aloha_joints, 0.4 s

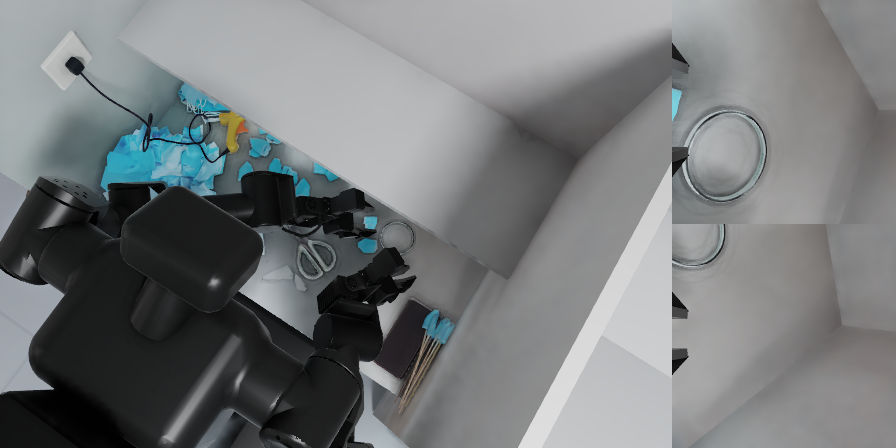R joints 25 -19 22 -118 -37 24 -64, 329 -243 92, 63 -44 -64, -47 -87 14, 20. L joints -15 12 -54 -82 15 32 -3, 406 -101 35, 46 -61 -65, -80 -60 0, 48. Camera 54 -233 1431, 21 13 -97, 54 -84 0
[-0.265, 0.205, -0.938, -1.430, 0.266, 0.552, -0.058, 0.45, 0.428, -0.326, 0.377, -2.058, -0.650, 0.413, -1.112, 0.18]

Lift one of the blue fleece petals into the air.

[-0.270, 0.287, -0.961, -1.580, 0.350, 0.625, -0.003, 0.45, 0.428, -0.326, 0.377, -2.058, -0.650, 0.413, -1.112, 0.19]
